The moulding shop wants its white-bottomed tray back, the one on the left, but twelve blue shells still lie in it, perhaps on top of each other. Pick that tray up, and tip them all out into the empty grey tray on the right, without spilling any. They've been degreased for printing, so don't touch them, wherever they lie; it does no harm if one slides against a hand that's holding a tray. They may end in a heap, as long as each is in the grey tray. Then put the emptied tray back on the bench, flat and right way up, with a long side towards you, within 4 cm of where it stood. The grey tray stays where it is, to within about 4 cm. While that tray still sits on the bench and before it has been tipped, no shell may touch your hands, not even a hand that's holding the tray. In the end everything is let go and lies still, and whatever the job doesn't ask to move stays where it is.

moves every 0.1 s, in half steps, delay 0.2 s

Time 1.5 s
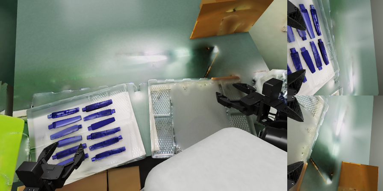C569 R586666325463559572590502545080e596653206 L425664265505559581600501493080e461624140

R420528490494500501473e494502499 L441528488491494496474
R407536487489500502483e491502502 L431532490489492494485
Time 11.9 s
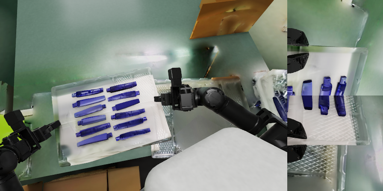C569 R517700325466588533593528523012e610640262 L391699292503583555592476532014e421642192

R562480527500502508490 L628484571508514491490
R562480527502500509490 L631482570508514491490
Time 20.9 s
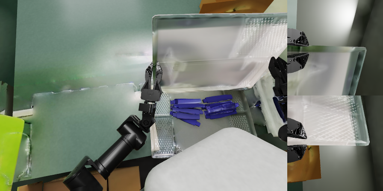C569 R640647355472480594595507530012e634634218 L510646347513465593598489482013e449653225

R451490551504488499490 L540484543505510503490
R451492541502488498490 L540484533504512503490
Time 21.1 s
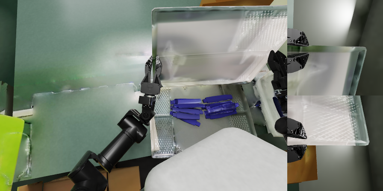C569 R640645364472476593595507530012e631637226 L509644355513463592598489482013e454652232

R452496527503488496490 L541488519502512502490
R454496517503488496490 L543488509504510503490
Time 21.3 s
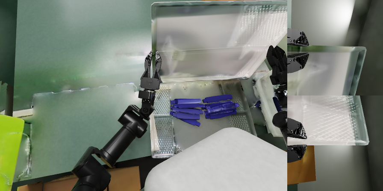C569 R640644368472475593595507530012e630637231 L509644360513462592598490482013e456651235

R456498507500490498490 L545490499504510501490
R455500499500490498490 L544490493502510502490e502494513
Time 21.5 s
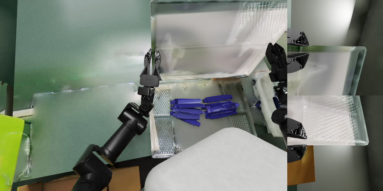C569 R639643371472475593595506530012e630638234 L509643363513462592598490482013e458650237

R456502497500488498490 L543490488502512502490e496494509
R456502497501488496490 L546490487504512503490
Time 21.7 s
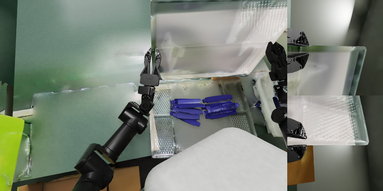C569 R639643372472475593595507530012e629638235 L509643364512462592598489482013e458649238

R458502497503488496490 L546490487504512503490
R458502497502488498490 L547490489502512502490
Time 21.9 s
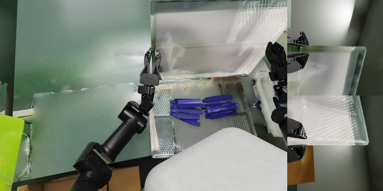C569 R639643372472475593595507530012e629638235 L509643364512462592598490482013e457649239

R458502497500490498490 L547490489502512502490
R458502497500490498490 L545490489504512503490
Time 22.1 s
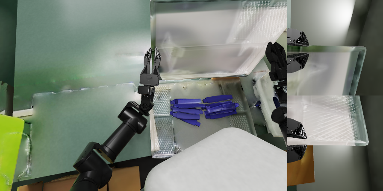C569 R639643372472475592595506531012e629638235 L509643364513462592598490482013e457649239

R456502497500488498490 L546490487504512503490
R456502497500488498490 L546492487502510502490
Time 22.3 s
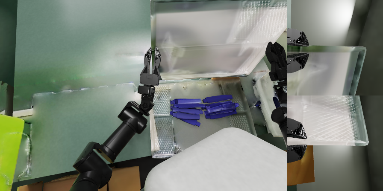C569 R639643372472475593595506530012e629638235 L509643364513462592598490482013e457649239

R458500497500488498490 L545492489502510502490
R458500497500488498490 L546490487504512503490
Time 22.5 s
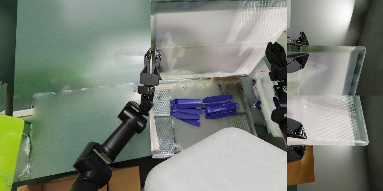C569 R639643372472475593595506530012e629638235 L509643364513462592598490482013e457649239

R456500497502488498490 L546492487504512503490
R458500497502490498490 L546492487502512502490
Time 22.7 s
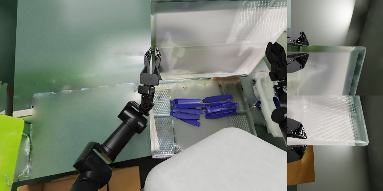C569 R639643372472475593595506530012e629637235 L509643364513462592598490482013e457649239

R458500497500490498490 L548492487502512502490
R458500497500490498490 L546492487502512502490
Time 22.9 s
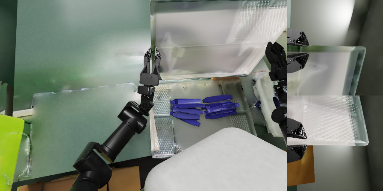C569 R639643372472475593595506531012e629637235 L508643364513462592598490482013e457649239

R456500497502488498490 L546492487502510502490
R458500497502488498490 L546492487504510503490
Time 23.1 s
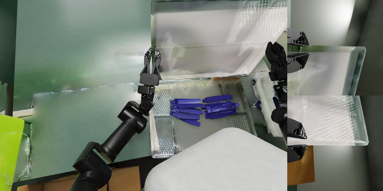C569 R639643372472475593595506530012e629638235 L509643364513462592598490482013e457649239

R458502495500490498490 L546494487504512503490
R458502495500490498490 L547494489502512502490
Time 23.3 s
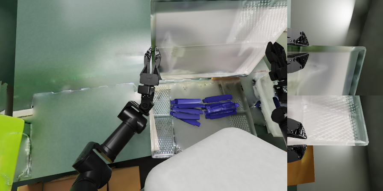C569 R639643372472475593595506531012e629637235 L509643364513462592598490482013e457649239

R458500497500490498490 L547492489502512502490
R458498497502488498490 L547492489502512500490
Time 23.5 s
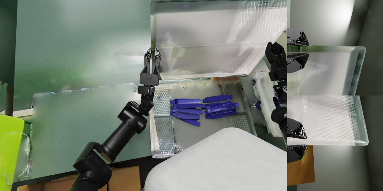C569 R639643372472475593595506530012e629638235 L509643364513462592598490482013e457649239

R458498497503488496490 L546490487502512500490
R458500497502490498490 L548490487502512502490
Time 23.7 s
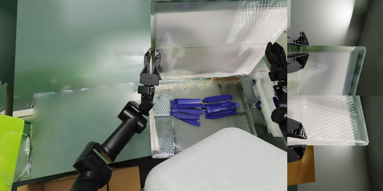C569 R639644372472475593595507530012e629638235 L508643364513462592598490482013e457649239

R458502497500490498490 L548490487504512503490
R458502497500488498490 L546492487504510503490
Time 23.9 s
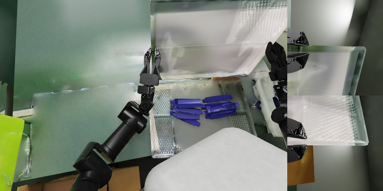C569 R639643372472475593595506531012e629638235 L509643364513462592598489482013e457649239

R458502497500488498490 L546492487502510502490
R458500497500490498490 L547490489502512502490
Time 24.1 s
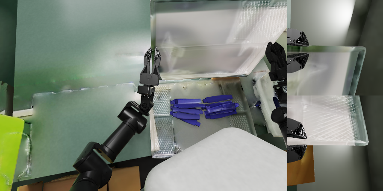C569 R639643372472475593595506530012e629638235 L508643364513462592598490482013e457649239

R458500497500490498490 L546492487502512502490
R458500497503488496490 L546492487502512502490
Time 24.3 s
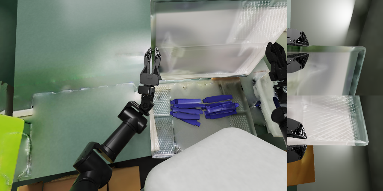C569 R639643372472475593595507531012e629638235 L509643364512462592598490482013e457649239

R458500497503488496490 L546492487504512503490
R458500497500490498490 L546492487504512503490
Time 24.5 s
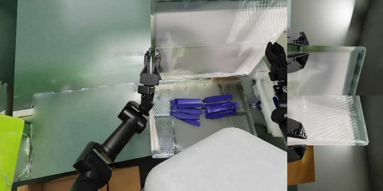C569 R639643372472475593595507530012e629638235 L509643364513462592598490482013e457649239

R458502497500490498490 L545494489502510502490
R458500497500488498490 L547492489502510502490
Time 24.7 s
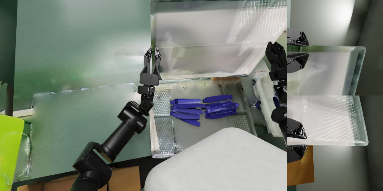C569 R639643372472475593595506531012e629638235 L509643364513462592598490482013e457649239

R458500497502488498490 L548492487502512502490
R458500497502490498490 L548490487502512502490
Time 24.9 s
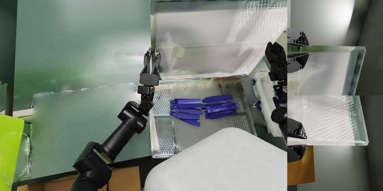C569 R639643372472475593595506530012e629638235 L508643364513462592598490482013e457649239

R458500497502490498490 L546492487502512500490
R456500497500488498490 L546492487504512501490
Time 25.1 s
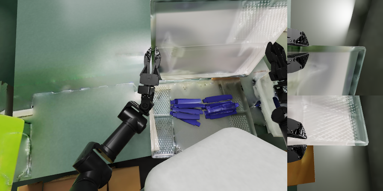C569 R639643372472475593595506531012e629637235 L509643364513462592598490482013e457649239

R456500497500488498490 L545494489502510502490
R458500497500490498490 L545492489502510502490
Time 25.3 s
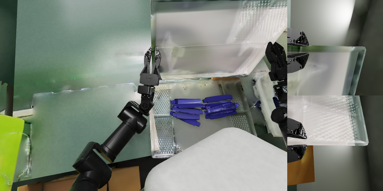C569 R639643372472475593595506530012e629638235 L509643364513462592598490482013e457649239

R458500495502490498490 L548490487502512502490
R456498497502488498490 L546490487504512503490
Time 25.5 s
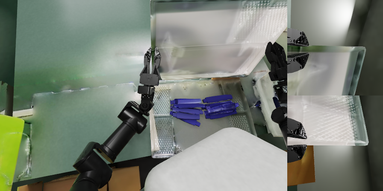C569 R639643372472475593595506531012e629637235 L509643364513462592598489482013e457649239

R458500497502488498490 L546492487504512503490
R458500497500488498490 L548492487502512502490
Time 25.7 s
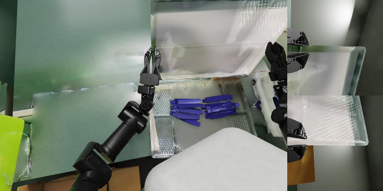C569 R639643372472475593595507530012e629638235 L509643364513462592598489482013e457649239

R460502498500490498490 L548492487502512502490
R458500497500490498490 L546492487504510503490
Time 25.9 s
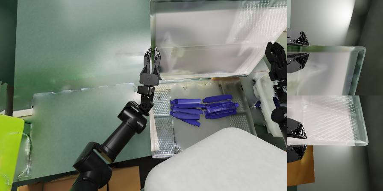C569 R639643372472475593595506531012e629638235 L508643364513462592598490482013e457649239

R456498497502490498490 L546492487504510503490
R458500495503490496490 L547492489502512502490
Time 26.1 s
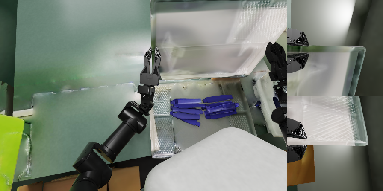C569 R639643372472475593595507531012e629637235 L509643364513462592598490482013e457649239

R458500497503488496490 L547492489502512502490
R458500497500488498490 L546492487502512502490
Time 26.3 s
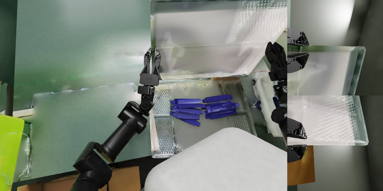C569 R639643372472475593595507530012e629637235 L508643364513462591598490482013e457649239

R458500497500490498490 L546490487502512502490
R458500497500490498490 L546490487502512502490
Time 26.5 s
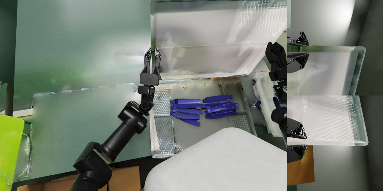C569 R639643372472475593595506531012e629638235 L509643364513462592598490482013e457649239

R458500497502488498490 L546492487504512501490
R458500497502488498490 L546492487504510501490
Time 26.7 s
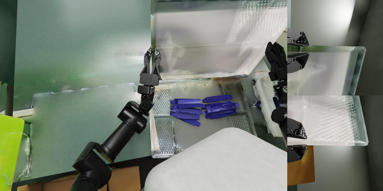C569 R639643372472475593595506530012e629637235 L509643364513462592598490482013e457649239

R460500498500490498490 L547492489502510502490
R458500497500490498490 L547492489502512502490
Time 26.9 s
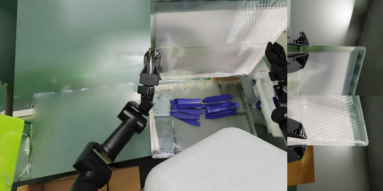C569 R639643372472475592595506531012e629638235 L508643364513462591598489482013e457649239

R456500497502488498490 L546492487502512502490
R456498497502488498490 L546490487502512502490
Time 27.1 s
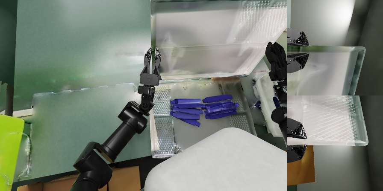C569 R639643372472475593595506530012e629638235 L509643364513462592598489482013e458649239

R456500497502490498490 L546492487504512503490
R456500497500490498490 L546494487504510503490
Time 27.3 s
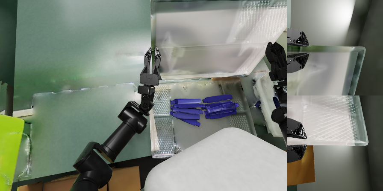C569 R639643372472475593595506531012e629638235 L509643364513462592598489482013e457649239

R458500497500490498490 L545492489502510502490
R458500495502488498490 L547492489502512502490
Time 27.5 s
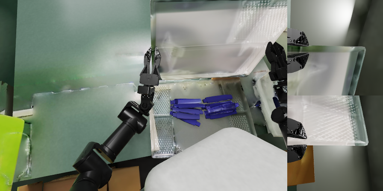C569 R639643372472475593595506531012e629638235 L509643364513462591598489482013e457649239

R458498495502488498490 L548490487502512502490
R458500497502488498490 L546492487502512502490
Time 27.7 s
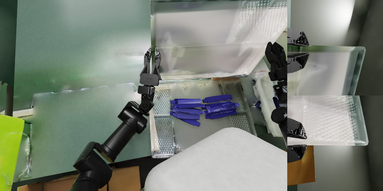C569 R639644372472475593595507530012e629638235 L509643364512462592598490482013e457649239

R458500497500490498490 L546492487502512502490
R458500497500490498490 L546492487502512502490
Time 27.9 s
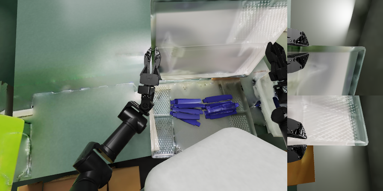C569 R639643372472475593595506531012e629638235 L509643364513462592598490482013e457649239

R456500497500488498490 L546494487504512503490
R458498497503488496490 L546494487504512503490
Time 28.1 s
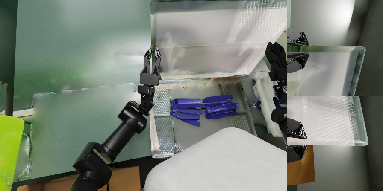C569 R639643372472475593595507530012e629638235 L509643364513462592598490482013e457649239

R452498496500488498490 L542492486500510502490
R447500497498490498490 L536492485498510502490
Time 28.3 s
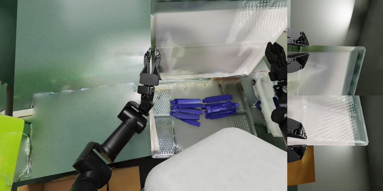C569 R639644372472475593595507530012e629638235 L508643364513462592598490482013e457649239

R432498494493488496490 L520492482494510501490
R420498494488486498490 L511494478490510500490
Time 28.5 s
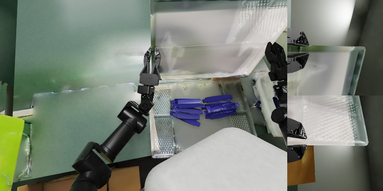C569 R639644372472476593595507530012e630637234 L508643364513463592598490482013e456649238

R404498489486484497490 L495492473486510499490
R395500487482484498490 L484494470484510499490e424490470
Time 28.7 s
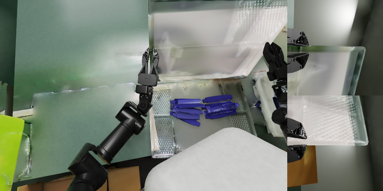C569 R636644372472480594595508530012e631636232 L505643364512466593598489483013e452649237

R381500482478484498490 L470496465480508498490
R372502478476484497490 L463500460476508499490
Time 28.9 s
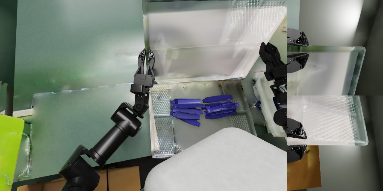C569 R632645372471484595595509530012e633634229 L502644363511471595598487484013e447649234

R367506473476484497490e518476473 L458502457474508499490
R363504472476482499490e512482482 L454504456474508497490e429476447
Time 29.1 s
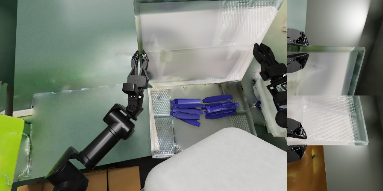C569 R623646371470495595595512530012e638630225 L492645360510481598598485487013e436646230

R363502470476482499490 L454508456476508495490e438474444
R362504468478482499490 L452512453477508493490
